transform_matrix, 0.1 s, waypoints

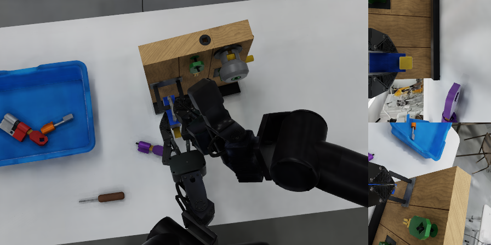R 479 17 230, 58 38 -72, 48 -87 -7, 0. L 487 34 101, 95 14 -29, -15 99 1, 28. Camera 233 38 1178, 22 -2 -98, -11 -99 0
right matrix: 0.658 0.479 0.582 0.479 0.303 -0.875 0.378 0.017 0.690 -0.072 -0.721 0.230; gripper: 0.000
left matrix: -0.288 -0.146 0.946 0.487 -0.033 0.989 0.143 0.034 -0.957 0.010 -0.290 0.101; gripper: 0.028

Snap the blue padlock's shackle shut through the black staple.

right matrix: 0.655 0.477 0.586 0.479 0.299 -0.876 0.379 0.017 0.694 -0.073 -0.716 0.231
left matrix: -0.288 -0.153 0.945 0.487 -0.038 0.988 0.149 0.034 -0.957 0.007 -0.291 0.101; gripper: 0.056
